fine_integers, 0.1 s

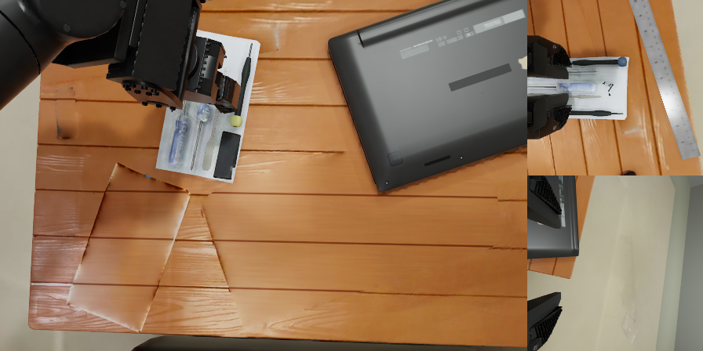R 493 -345 183, 81 20 -56, 25 -97 3, 82. L 452 133 39, -1 1 -100, -17 -99 -1, 20. Camera 284 -1 836, 10 7 -99, 2 -100 -7
49328,-34496,18292,-26651,-3670,-14293,8240,45230,13303,3906,-31242,2659,138,2008

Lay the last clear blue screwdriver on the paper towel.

49328,-34496,18292,-26651,-3670,-14293,8240,45367,13238,6768,-31276,2666,84,1961
